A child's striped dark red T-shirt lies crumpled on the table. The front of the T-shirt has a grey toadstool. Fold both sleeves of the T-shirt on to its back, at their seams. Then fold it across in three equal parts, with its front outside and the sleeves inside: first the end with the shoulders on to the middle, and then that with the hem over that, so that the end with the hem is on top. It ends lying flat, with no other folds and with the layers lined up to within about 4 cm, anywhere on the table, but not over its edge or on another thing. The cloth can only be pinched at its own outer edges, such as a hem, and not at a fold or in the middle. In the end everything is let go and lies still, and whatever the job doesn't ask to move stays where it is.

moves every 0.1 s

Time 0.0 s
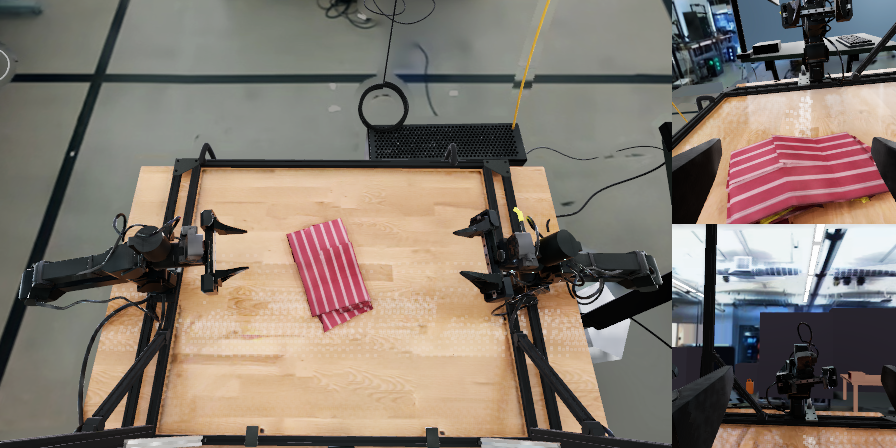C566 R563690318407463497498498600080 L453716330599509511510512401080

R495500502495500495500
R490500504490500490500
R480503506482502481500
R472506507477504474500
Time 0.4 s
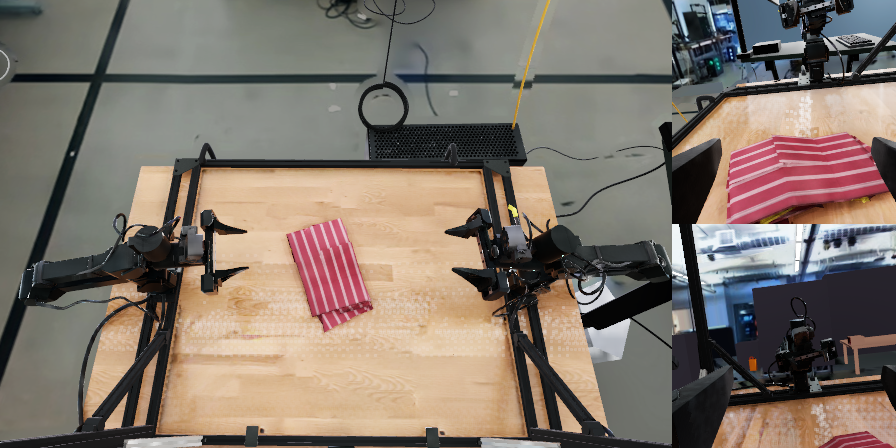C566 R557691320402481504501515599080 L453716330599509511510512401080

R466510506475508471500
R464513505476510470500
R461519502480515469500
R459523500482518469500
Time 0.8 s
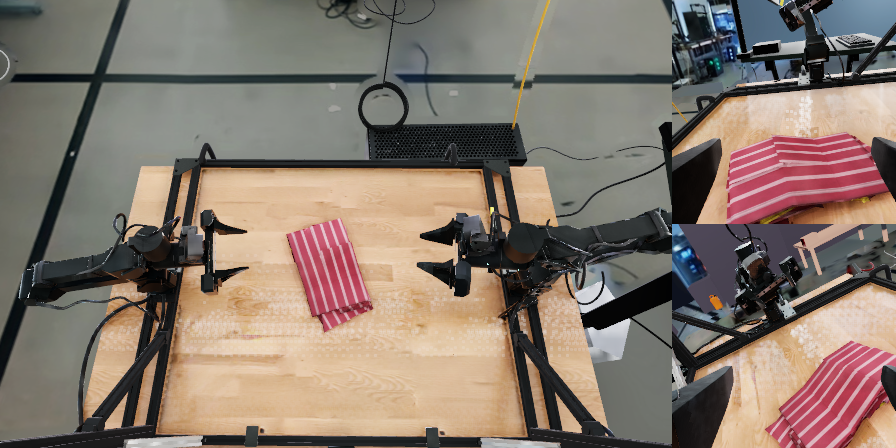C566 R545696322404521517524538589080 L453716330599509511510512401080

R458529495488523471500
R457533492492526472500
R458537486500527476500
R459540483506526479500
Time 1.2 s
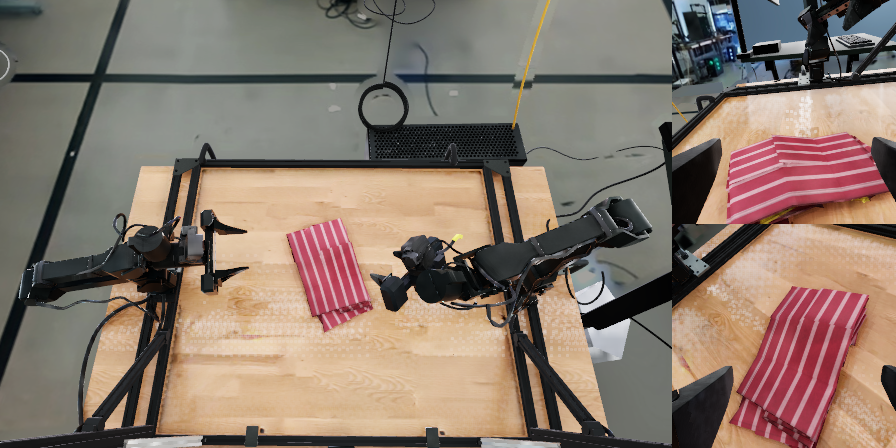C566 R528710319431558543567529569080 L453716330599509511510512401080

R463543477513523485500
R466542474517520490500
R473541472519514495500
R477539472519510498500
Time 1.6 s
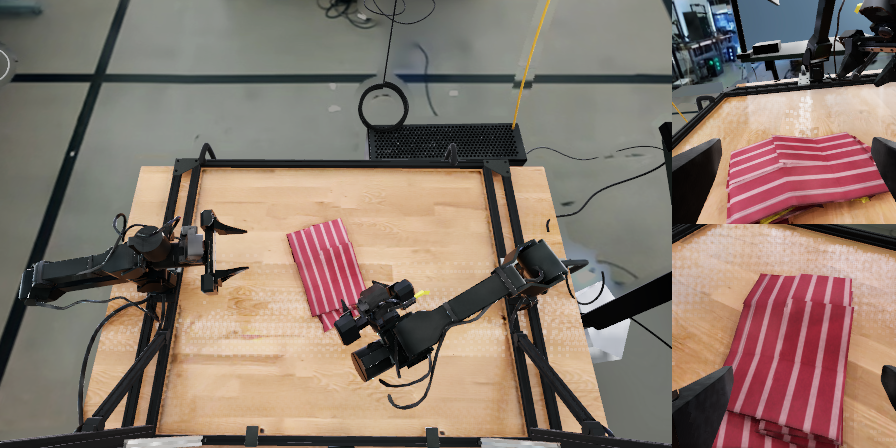C566 R514730308457552574587501550080 L453716330599509511510512401080

R486525481513505500500
R493513491507502500500
R497504497
R499501499
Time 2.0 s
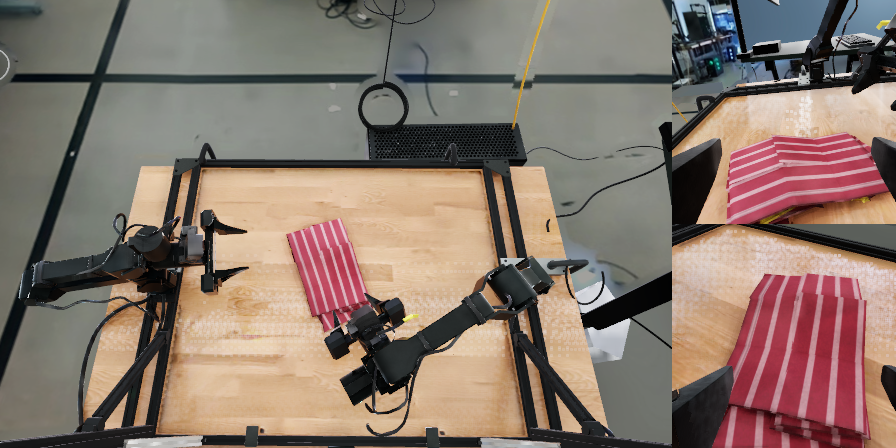C566 R511735304460545580588496547080 L453716330599509511510512401080

hold
hold
hold
hold
R495504499499500500493
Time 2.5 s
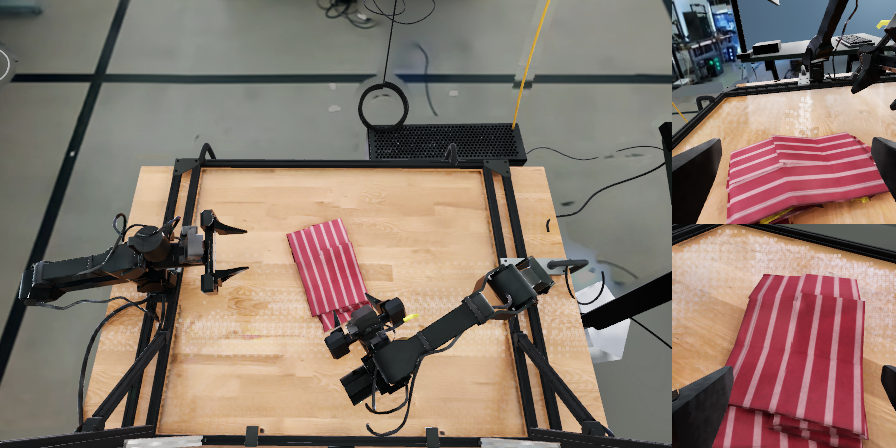C566 R511735304460545580588495547079 L453716330599509511510512401080

R491507498500500500493
R483513496500500500482
R477518497500500500486
R473520496500500500478
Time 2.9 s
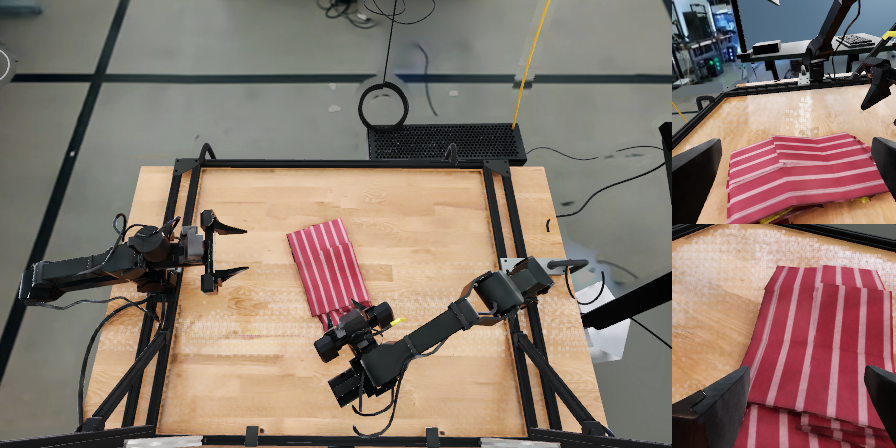C566 R505740303460545580588496547062 L453716330599509511510512401080

R472520496500500500484
R475519495500500500479
R477518496500500500486
R485512497500500500490
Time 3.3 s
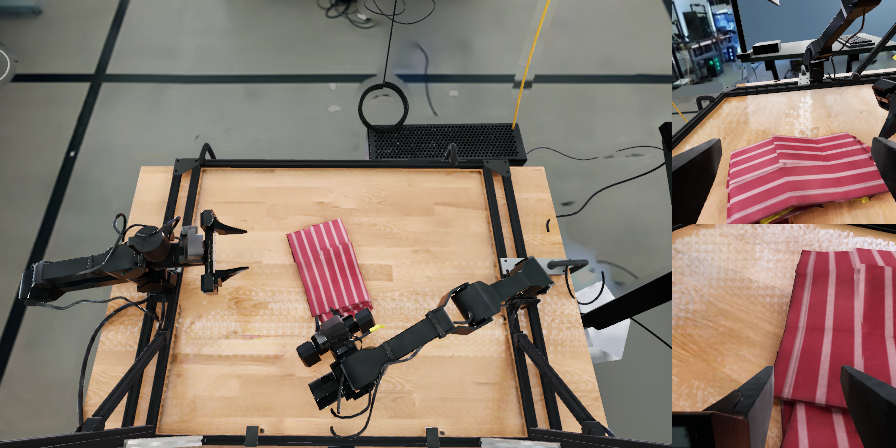C566 R494748301460545580588495547035 L453716330599509511510512401080

R492506499
R497502500
hold
hold
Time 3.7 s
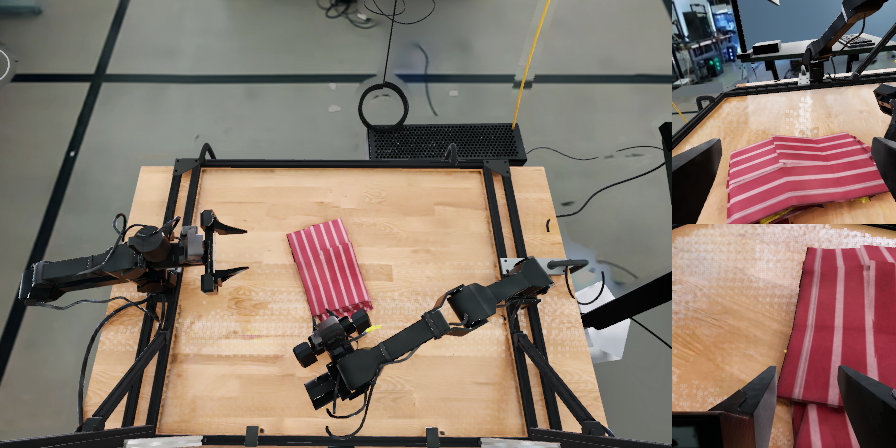C566 R493749301460545580588495547032 L453716330599509511510512401080

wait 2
R496502504
R493503509
R489507515
R487511518
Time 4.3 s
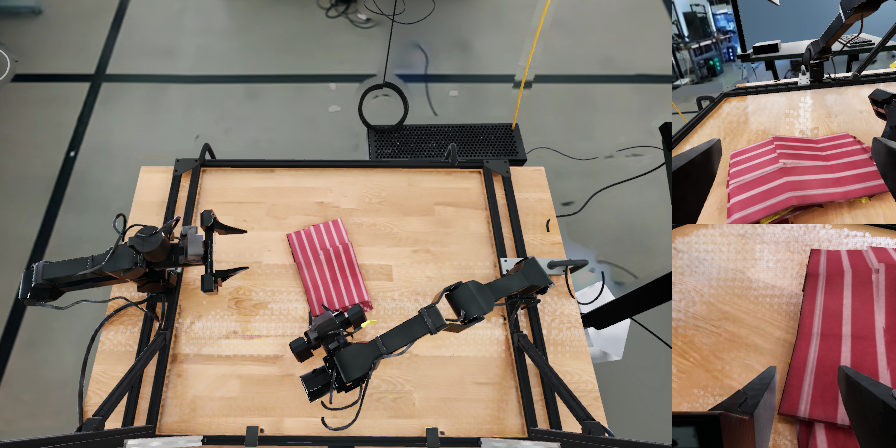C566 R490751305460545580588495547032 L453716330599509511510512401080

R488514516
R491515512
R495515507
R497512504
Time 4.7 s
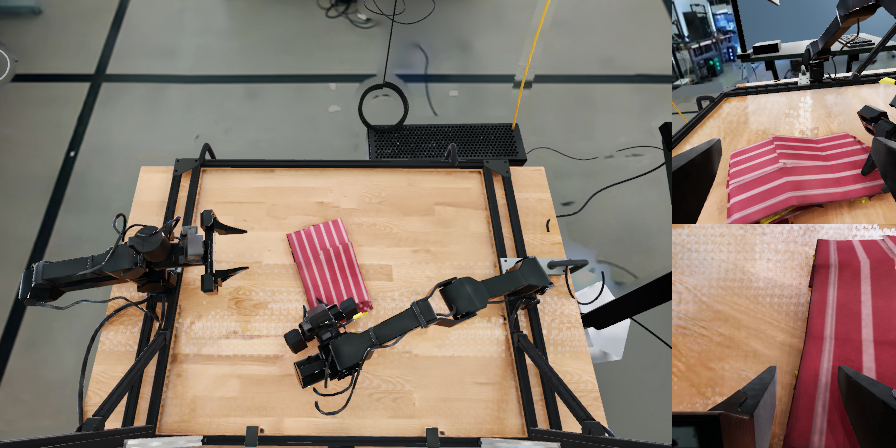C566 R487757310460545580588495547032 L453716330599509511510512401080

R499508502
R500504500
R500502500500500500467
R500501501500500500467
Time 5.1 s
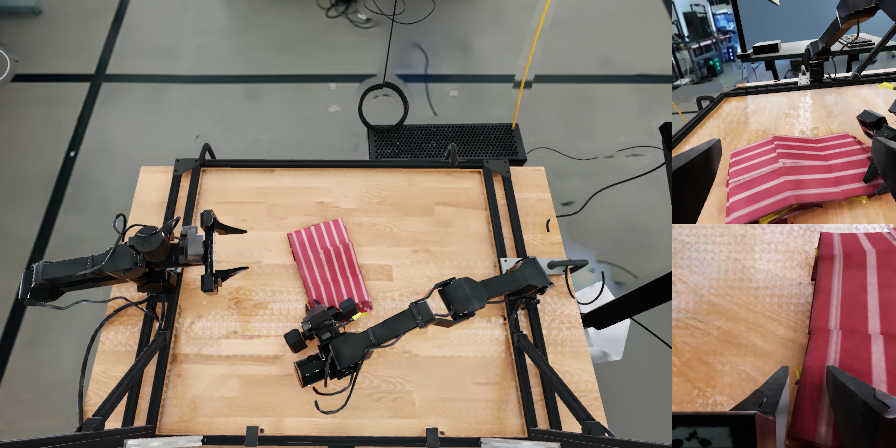C566 R486758310460545580588495547016 L453716330599509511510512401080

R500500500500500500481
R501501500500500500489
R500500500499500500489
R501501500500500500489
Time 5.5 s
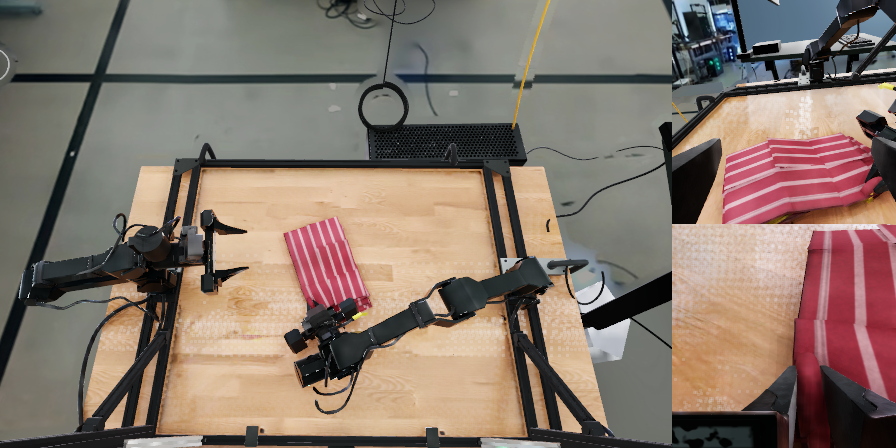C566 R487759310460545580588495547012 L453716330599509511510512401080

hold
hold
hold
hold
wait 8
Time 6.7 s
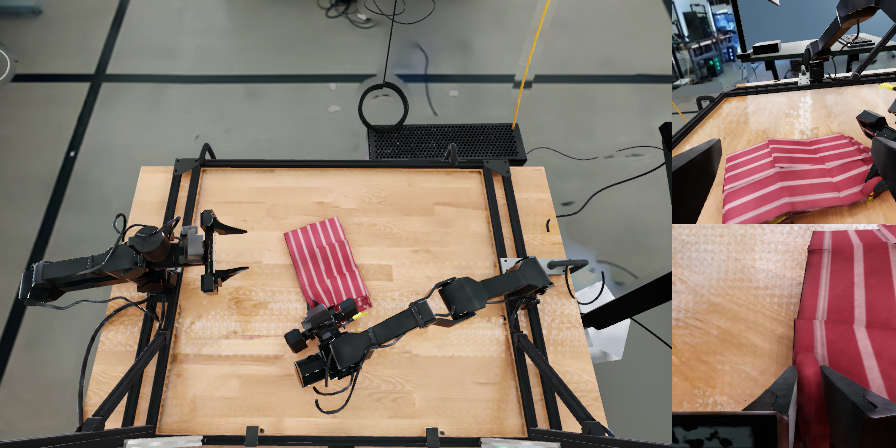C566 R487759310460545580588495547012 L453716330599509511510512401080

R506493505500494500490 L501497499
R513485509500488500490 L501493499500498500500
R523473517500479499490 L502487497500496499500
R518479514500484500490 L502490498
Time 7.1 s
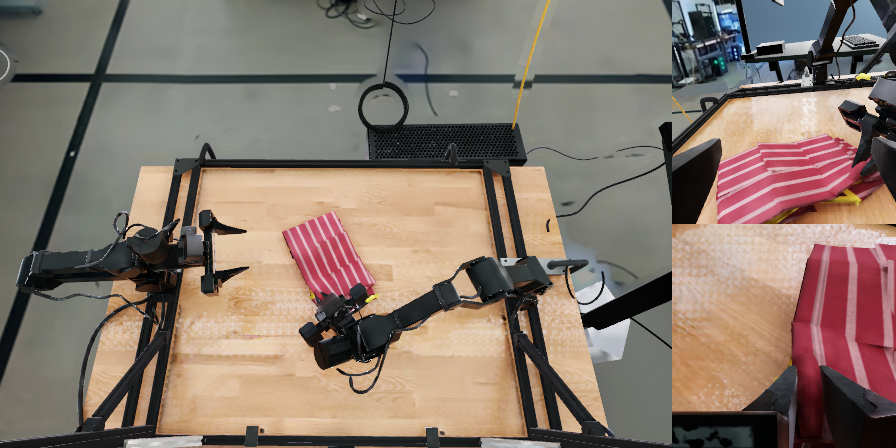C566 R492753314448546572580495560012 L454714329599509513512512402080

R523473517500480501490 L503488498500497499500
R532461522500478500490 L503484496499496499493
R537451529500476500490 L503478494499495498493
R535445529500487501490 L503478494499495498493
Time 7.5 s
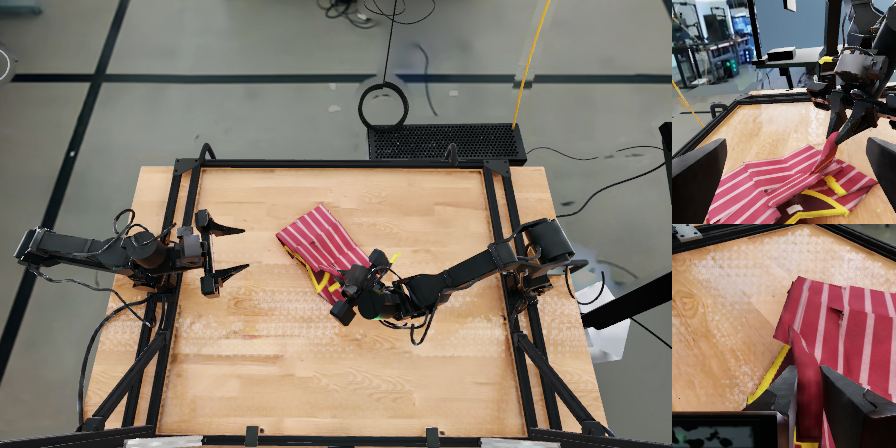C566 R503738323430547554560496580012 L455707328598507519518511402074

R535448528500495500490 L503479492499495497500
R534445528500504500490 L503480491499494497500
R534446530500509500490 L502480491498494498500
R532444529501512501490 L500481490498495498500
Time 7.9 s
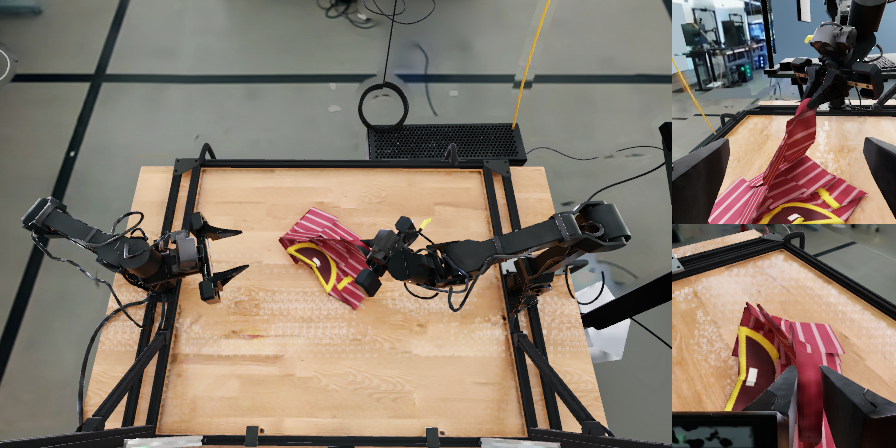C566 R517713335432547556562496578012 L456698324596504526526508404072

R530443529501513501490 L499482488498495498500
R528440528501513501490 L498482485498495498500
R526438526501513502490 L496482485497494497500
R519435521502510502490 L494483483497495497500
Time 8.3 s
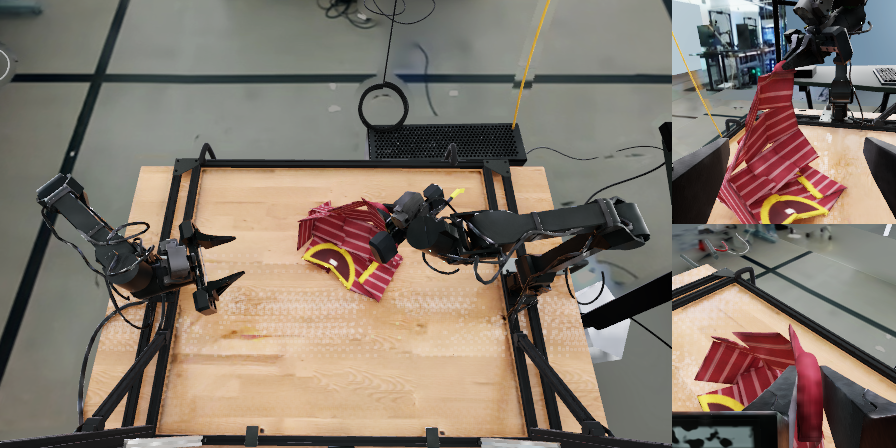C566 R528689346442544568575497566012 L455691318595502533533504406072

R514432517503507502490 L492483483497494498500
R508430513503504503490 L493483484497495498500
R503430509504502504490 L495482486497495498500
R500430506506500505490 L510478495498497499500
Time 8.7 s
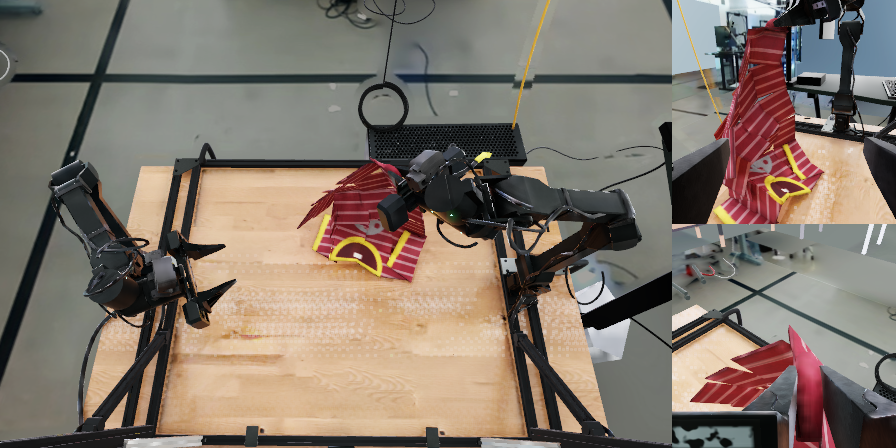C566 R530661350443538573578497562012 L454684312592501539539500408072

R500429505508499506490 L524473503
R501433504508498507490 L531474508
R500438503508498506490 L530475508
R500459502505499504490 L520484506
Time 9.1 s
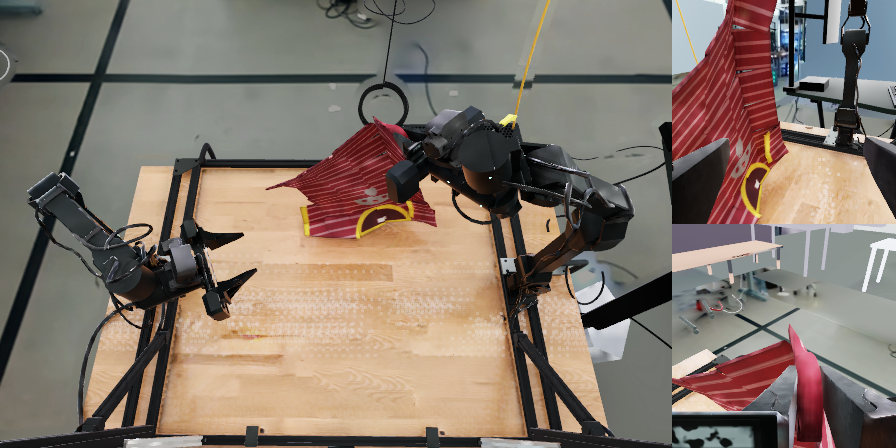C566 R529635352439525575577497564012 L465675314592502540540500408072

R500479500503499502490 L510492502
R500494500 L503497501
hold
hold
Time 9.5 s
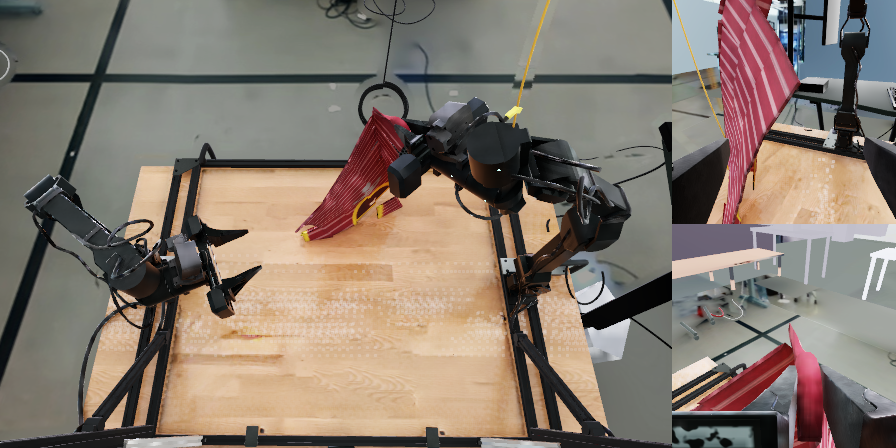C566 R529632352438523575576496564012 L467673315592502540540500408072

hold
hold
hold
hold
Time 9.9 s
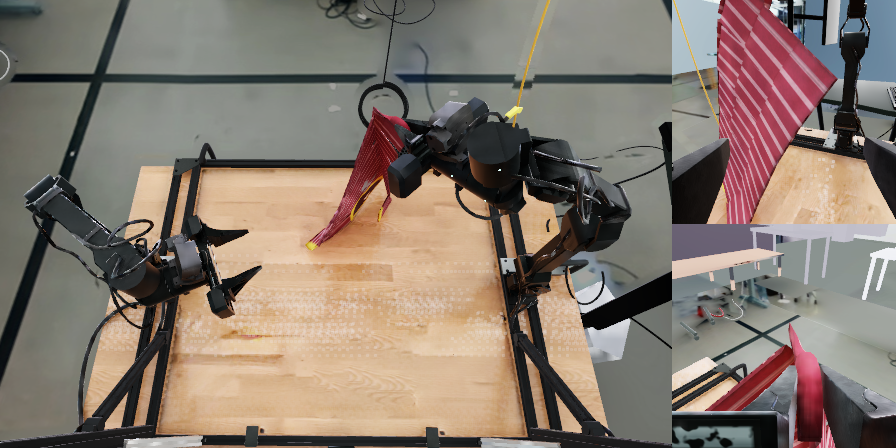C566 R529632352438523575576496564012 L467673315592502540540500408072

hold
hold
hold
hold
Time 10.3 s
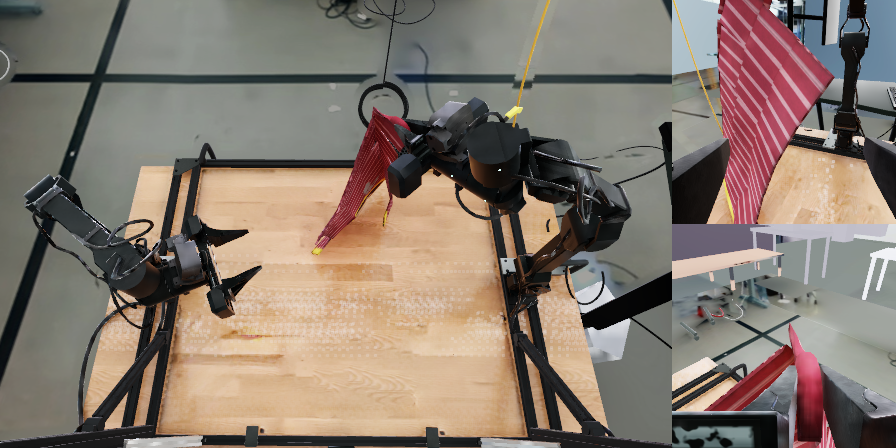C566 R529632352438523575576496564012 L467673315592502540540500408072

hold
hold
hold
hold
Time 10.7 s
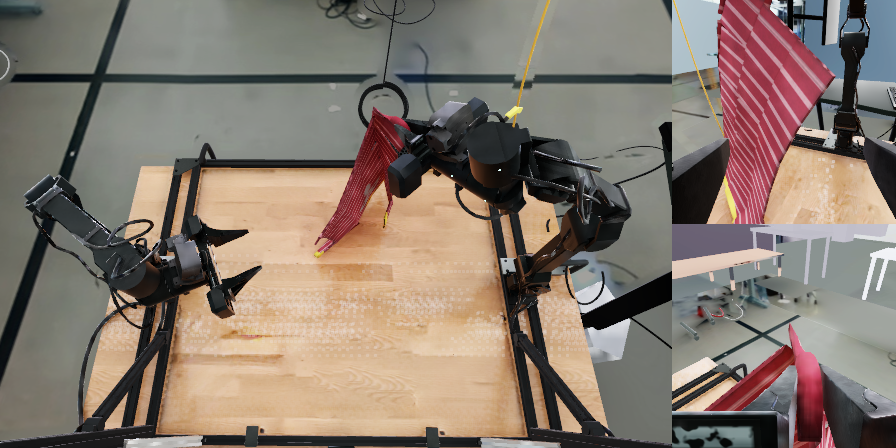C566 R529632352438523575576496564012 L467673315592502540540500408072

hold
hold
hold
hold
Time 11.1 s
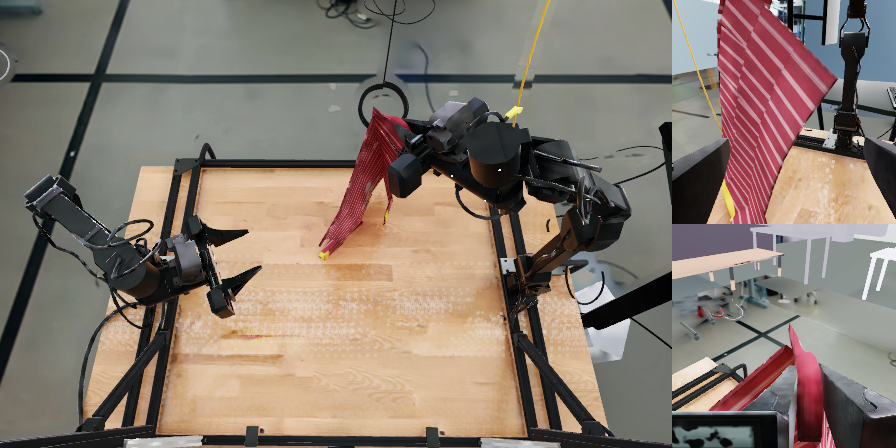C566 R529632352438523575576496564012 L467673315592502540540500408072

hold
hold
hold
hold
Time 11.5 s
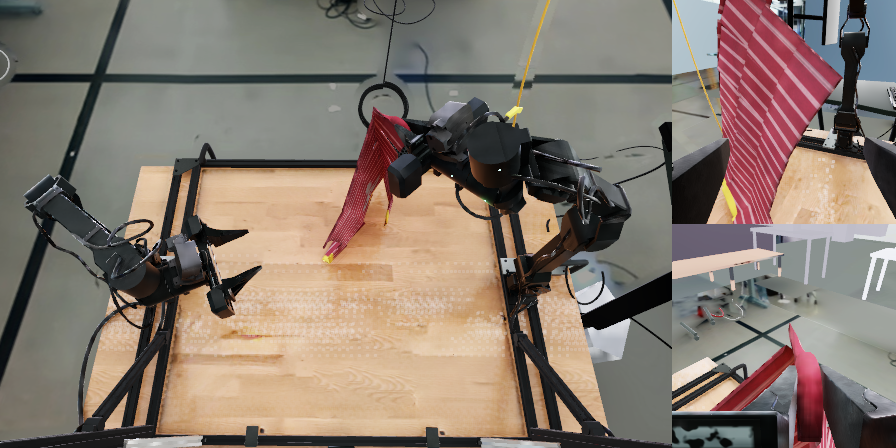C566 R529632352438523575576496564012 L467673315592502540540500408072

hold
hold
hold
hold
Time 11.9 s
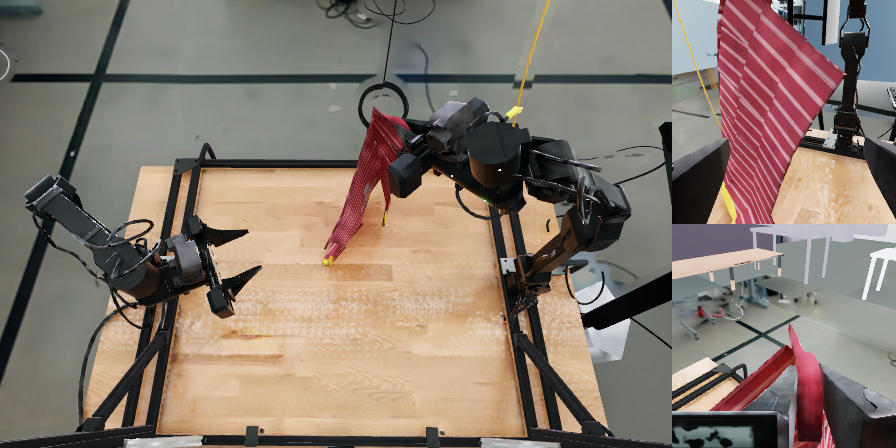C566 R529632352438523575576496564012 L467673315592502540540500408072

hold
hold
hold
hold
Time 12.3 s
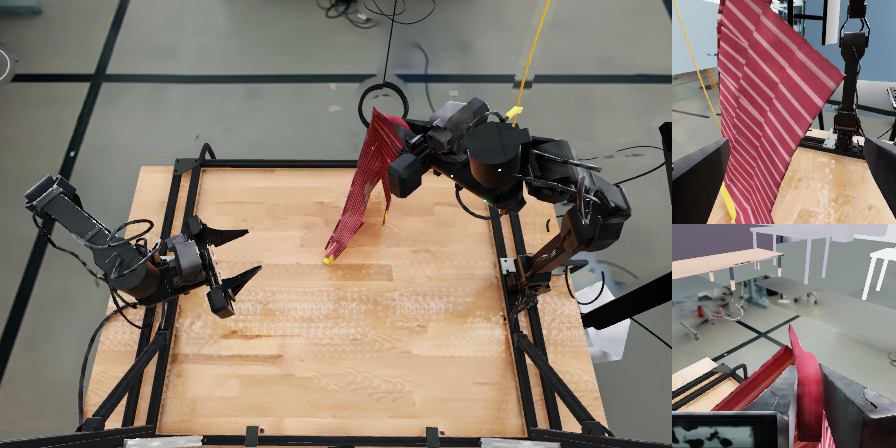C566 R529632352438523575576496564012 L467673315592502540540500408072

hold
hold
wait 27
L507495498
L513490496500498500500
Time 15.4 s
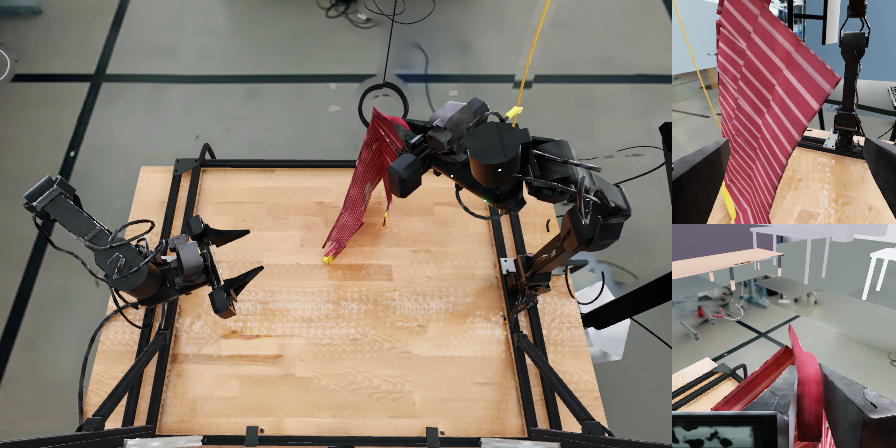C566 R529632352438523575576496564012 L468672314592502540540500408072

L523483493500497500500
L530478492500496500500
L534477495499495500500
L535479496499494501500
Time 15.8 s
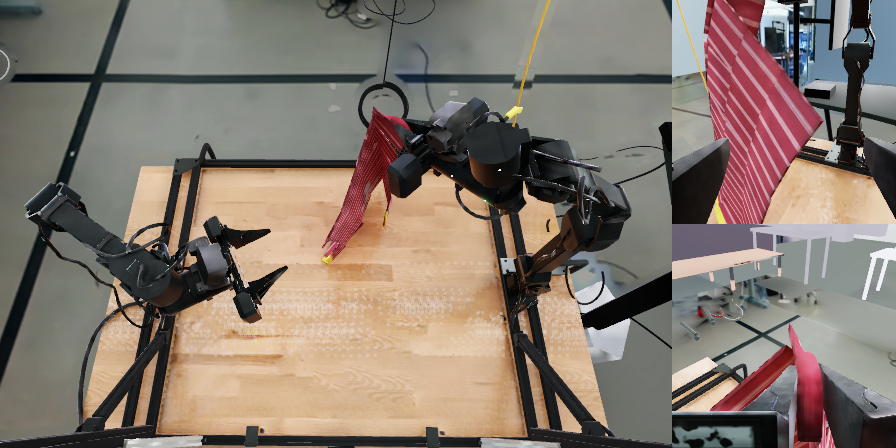C566 R529632352438523575576496564012 L479665312589502545545501410072

L535485501500494501494
L534489505500494501494
L532494509500494501495
L529498510499494501500
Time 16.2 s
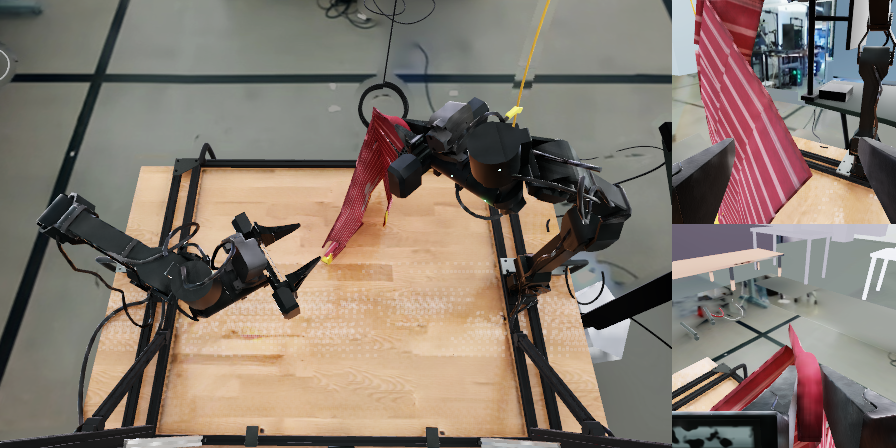C566 R529632352438523575576496564012 L494661314585504553553501415066

L525504512499494501500
L522506514499494501500
L518508514499494501500
L515510513500494500500
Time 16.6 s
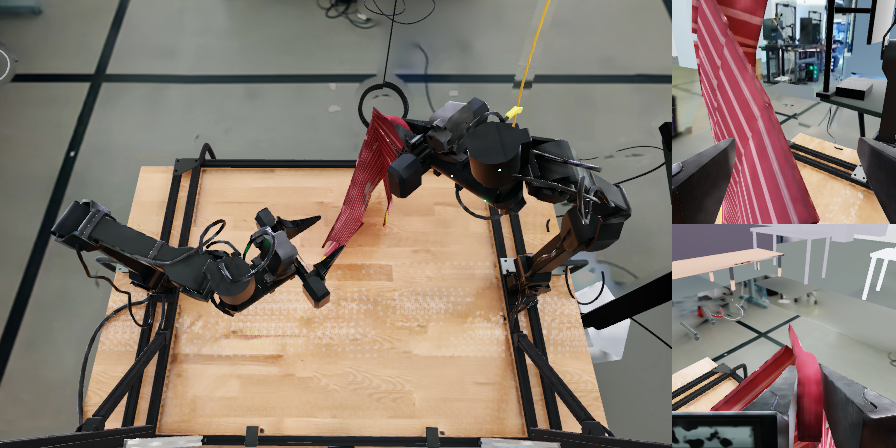C566 R529632352438523575576496564012 L503664319580506560560501420065

L512511511500495500500
L509511510499496500500
L505507506499498501495
L502502504500499500495
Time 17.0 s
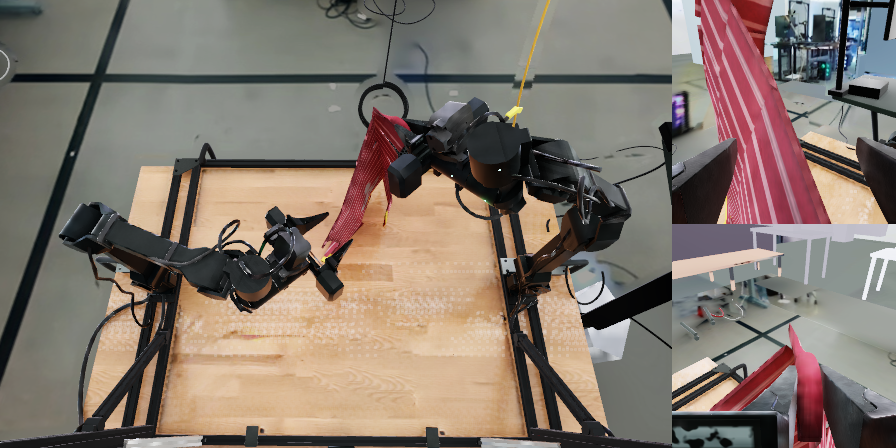C566 R529632352438523575576496564012 L506668323577507564564501423062

L501500501500500500460
L500500500500500500460
L500500500500500500460
L500500500500500500471
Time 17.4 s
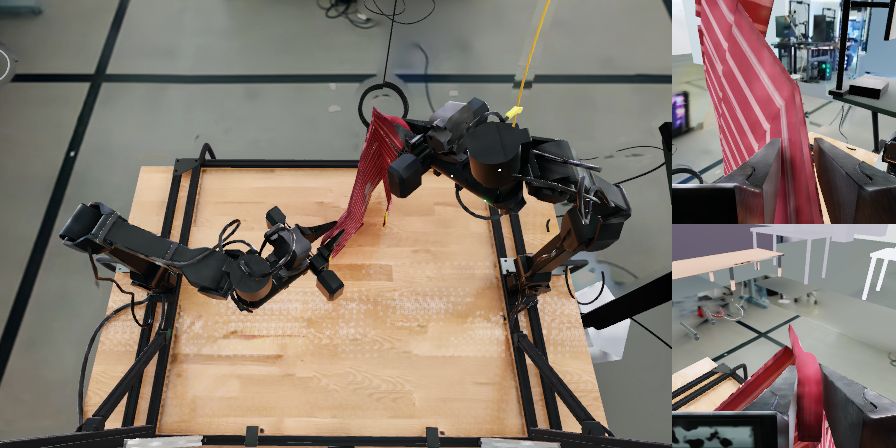C566 R529632352438523575576496564012 L506668323577507564564501423017

L500500500500500500484
L500500500500500500489
L500500500500500500489
L500500500500500500489
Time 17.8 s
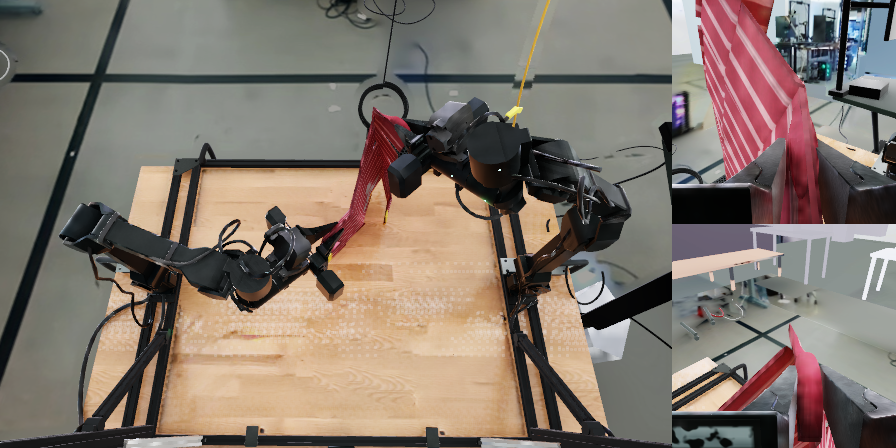C566 R529632352438523575576496564012 L506668323577507564564501423012

hold
hold
hold
hold
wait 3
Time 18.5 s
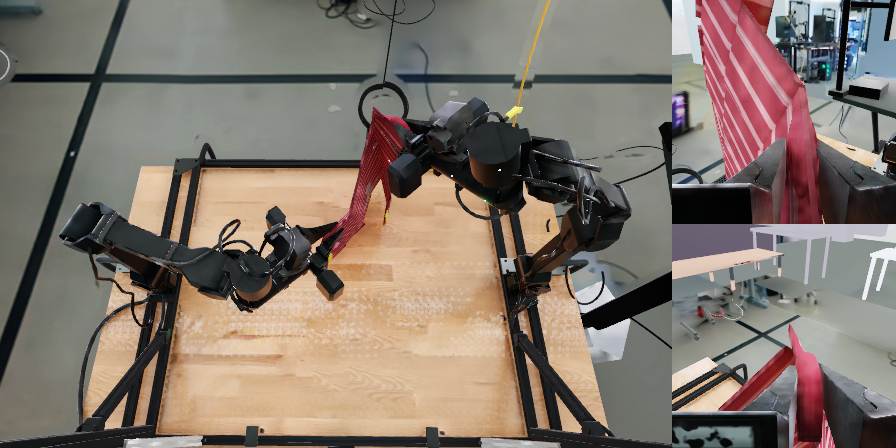C566 R529632352438523575576496564012 L506668323577507564564501423012

R502505493501495498490 L493502496501504503490
R504510484501490496490 L485503492501508506490
R505520469502485494490 L476505483501512509490
R507528458502481493490 L472508477501515511490
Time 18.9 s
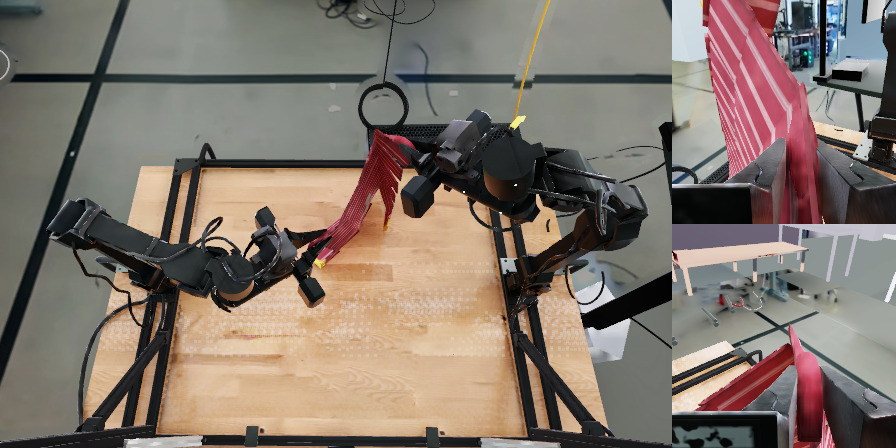C566 R531638343429526565565491575012 L499669318583513554553508416012

R507538445500477492490 L468510472499518513490
R506544438498475491490 L467511470496520515490
R503550432495474492490 L468512468493521516490
R501552431492474493490 L471511468490521516490
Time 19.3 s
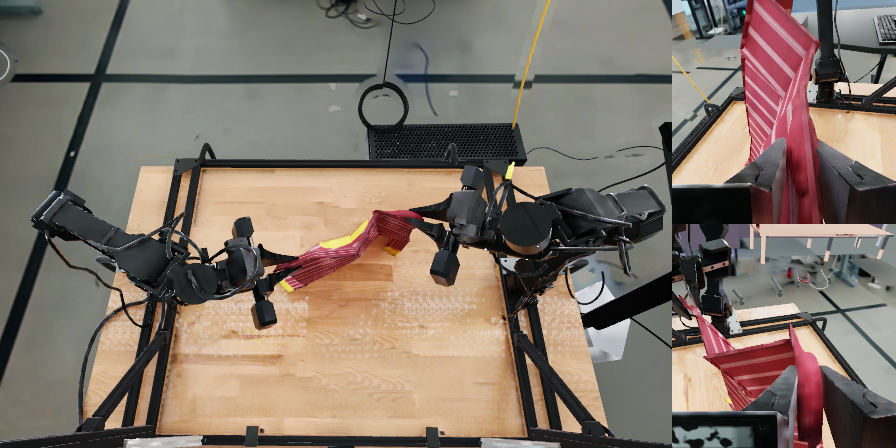C566 R533656318414537536534489593012 L486674306590535528526510404012

R499551435489476494490 L478513469487519515490
R499548440488478495490 L483513470485518515490
R500541451487483497490 L491515474486515511490
R501535460488486497490 L495515478487512508490
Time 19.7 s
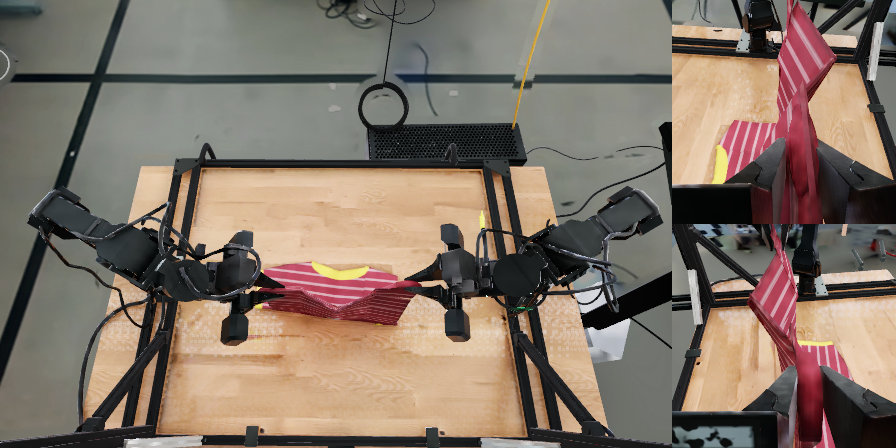C566 R532674295411546504507505600012 L480679294585553499503494400012

R501521474492492498490 L498510484492506505490
R500510484496497499490 L499504488495503502490
R500492495503499500490 L499490496503500500490
R500481501509500500490 L500480502509500499490
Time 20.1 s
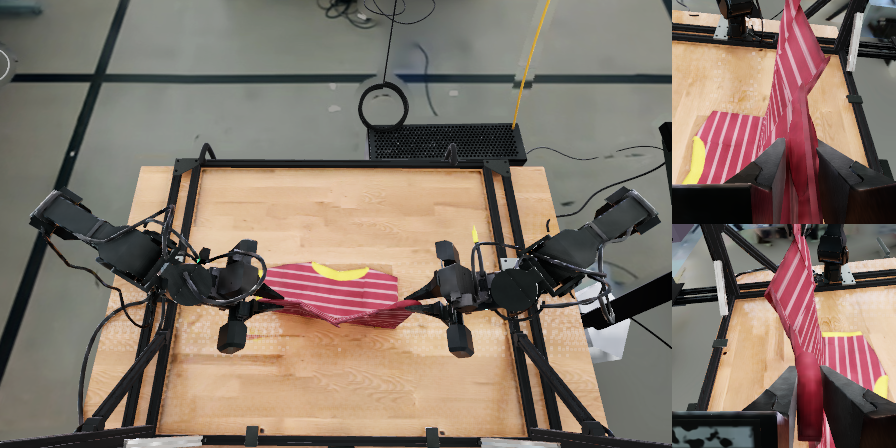C566 R532676290412548499502507600012 L479679291583556494499491400012

R501466509515500500490 L499465509515500496490
R501459514518500500490 L498458514519500494490
R500455520521500500490 L497453520520500493490
R500454523521500500490 L498454523520500494490
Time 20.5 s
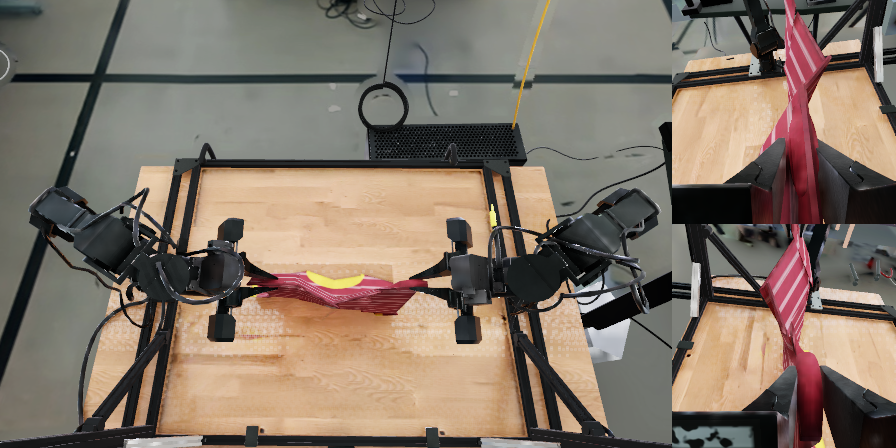C566 R532662294412547508502485599012 L479665295586550505499513401012

R501454533513499502490 L498454533513501494490
R503455541505499504490 L498454541505501493490
R503458555501499504490 L498456556501501494490
R503460565501499503490 L499458567500501496490
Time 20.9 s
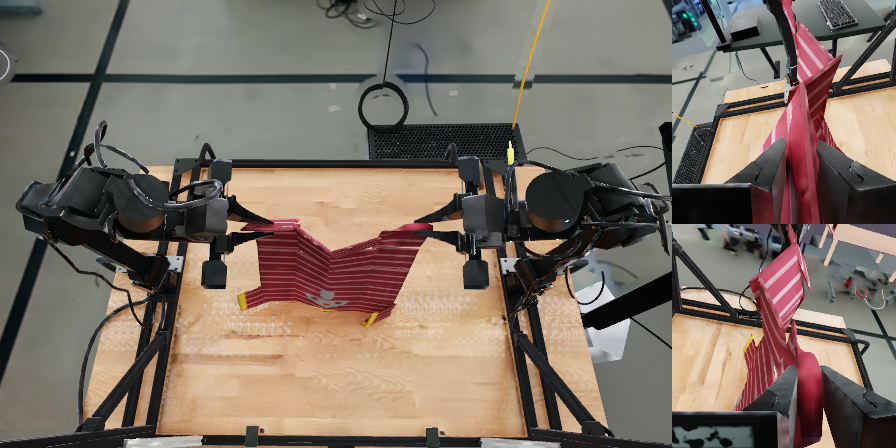C566 R533643311410542514502474597012 L479646312590542510500524403012

R502471570 L500471571
R501483567 L500483567
R500498554 L501497553
R500507541 L500505540
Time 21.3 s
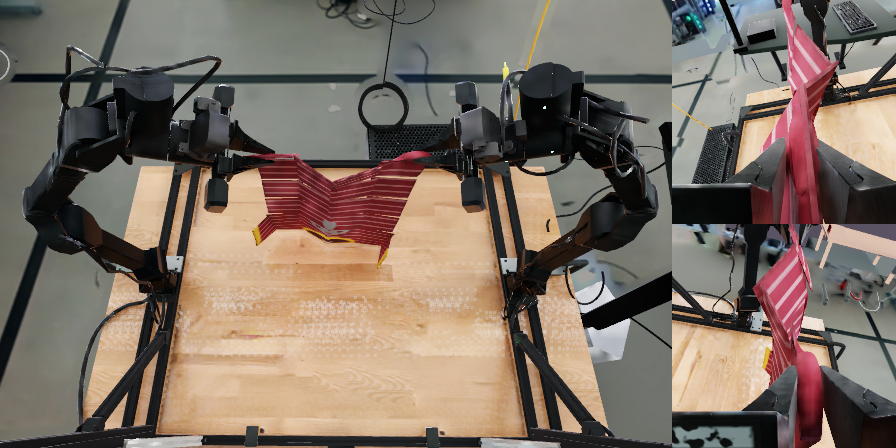C566 R533636340410541512502475597012 L479639342591541509499523403012

R499528523500500498490 L501528523501500502490
R499545513500500497490 L502545514501499504490
R498566502493500496490 L504564503493499507490
R498576499485501496490 L504576499485498510490
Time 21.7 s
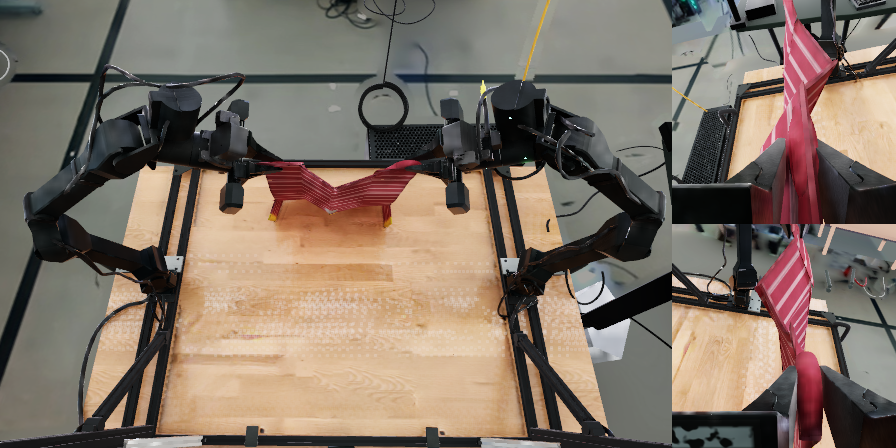C566 R533652345411545512502478598012 L480655347588546509499521402012

R499577491480501498490 L503578492480499509490
R500572488478500500490 L502572489478499507490
R500550483485499500490 L501550484485500504490
R500532480491500500490 L500532481492500501490
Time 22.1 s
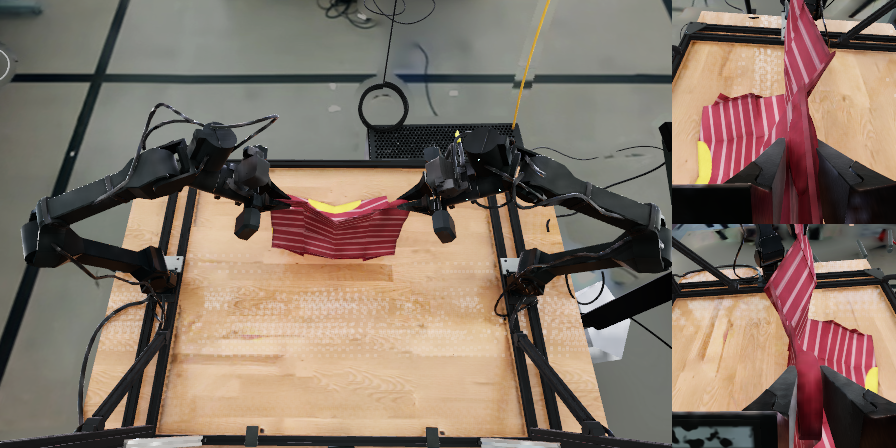C566 R534682339412548499502506600012 L480685341582556495499493400012

R500508476500500501490 L499507477500500499490
R500496474504500500490 L499494475504500500490
R500482470508500500490 L499482471507500500490
R500478468509501500490 L499477468509500499490
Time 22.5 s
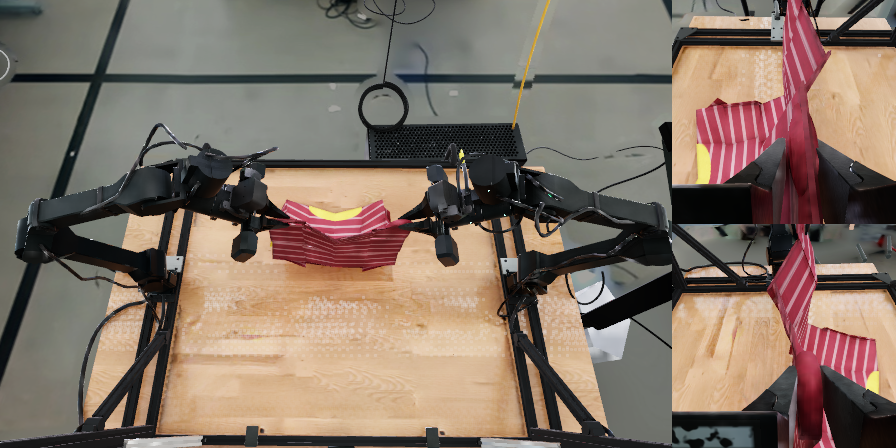C566 R533679328412548502502499600012 L480682330583556498498499400012

R500482465507500500490 L500483465507499499490
R500490462504500500490 L500490462505499500490
R500510459499500500490 L499509460500499500490
R499527457496501500490 L499525459496499500490
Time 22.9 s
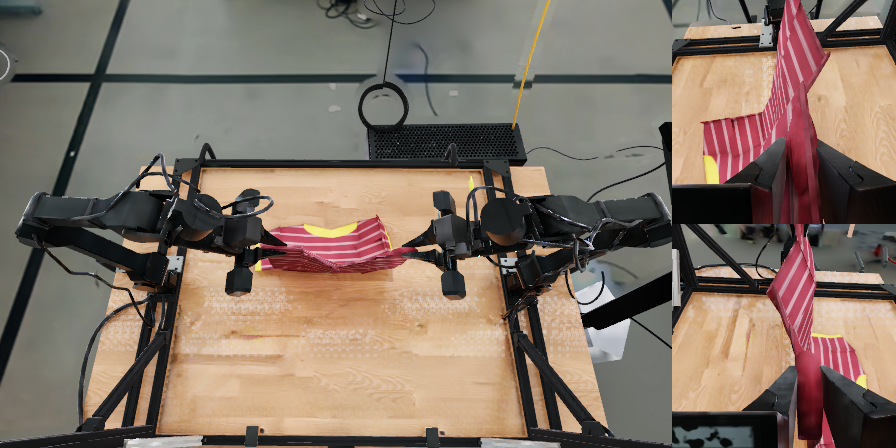C566 R533678312412548504502495600012 L480681314583556501499504400012

R499543458496501500490 L500541459495500500490
R500548458497500500490 L499547459497500500490
R500547463 L499546463
R500542467 L499542467
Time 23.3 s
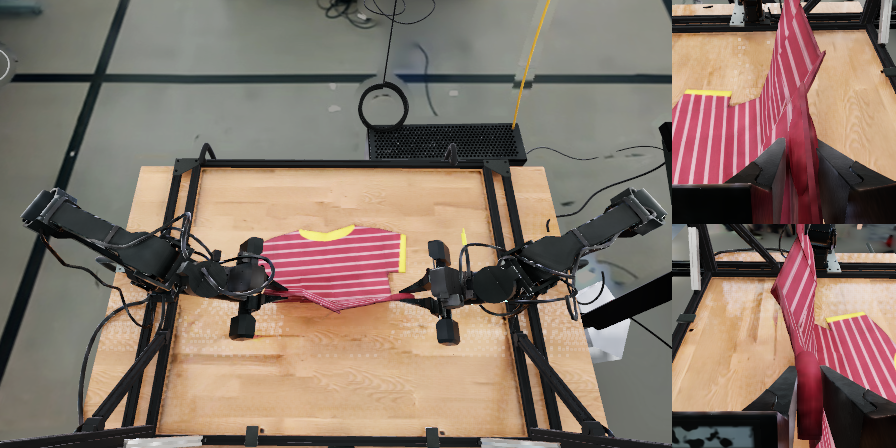C566 R533696296412547502501498600012 L479699298583556499498501400012

R499533472 L500533473
R500527475 L500526477
R500520480 L500518482
R500514483 L500515484502499500490
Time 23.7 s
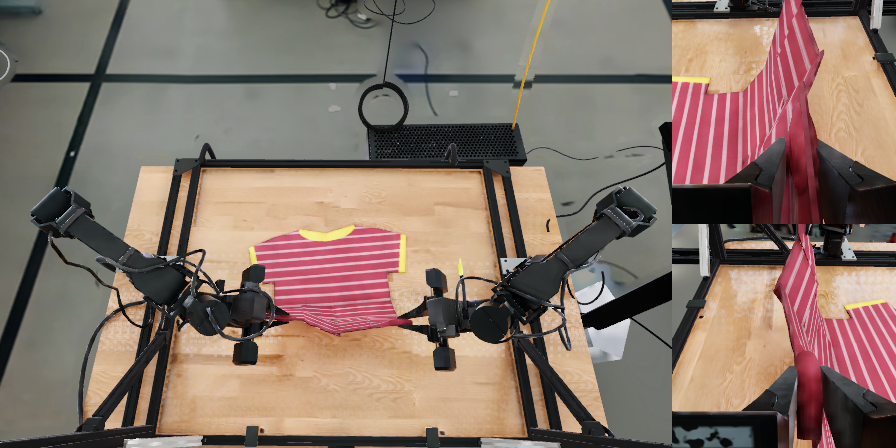C566 R533706287412547503502497600012 L479708289583556499498501400012

R500508489 L500508489503500500490
R500505493 L500504493504500500490
R500503497 L500501498
hold
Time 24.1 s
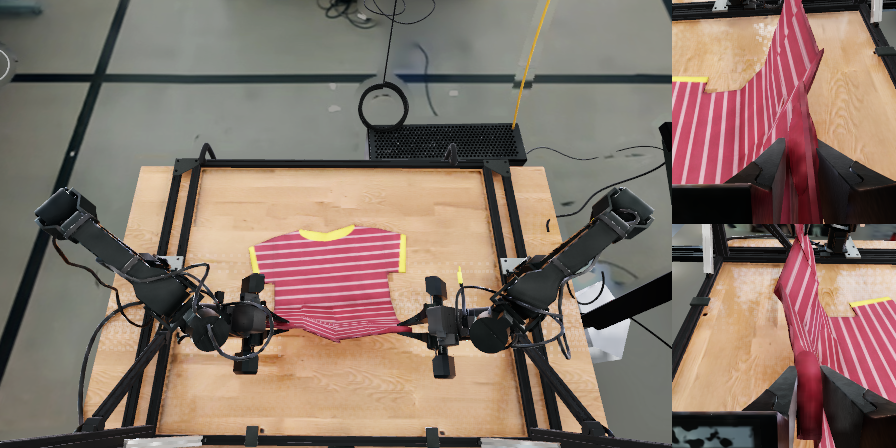C566 R533708284412547503502497600012 L479711286583556502499505400012

hold
hold
hold
R500504494500499498490 L501504494503499500490
R499507489500498495490 L502507487505498500490
